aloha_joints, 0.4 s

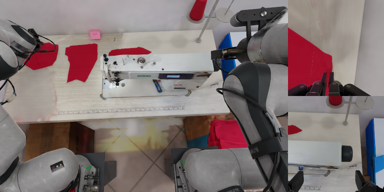R joints -1 -63 -9 -162 -7 127 -6, 353 -333 399, 48 -2 -88, 3 -100 4, 89. L joints 23 47 -3 -98 -30 167 -47, 711 539 30, 42 0 -91, 90 8 42, 9. Camera 47 -31 896, 33 -3 -94, -6 -100 1
[0.393, 0.815, -0.051, -1.716, -0.522, 2.906, -0.815, 0.10, -0.010, -1.106, -0.150, -2.830, -0.120, 2.224, -0.113, 1.00]

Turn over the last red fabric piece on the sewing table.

[0.171, 0.592, 0.256, -1.786, -0.262, 2.462, -1.087, 0.00, -0.010, -1.106, -0.150, -2.830, -0.120, 2.224, -0.113, 1.00]
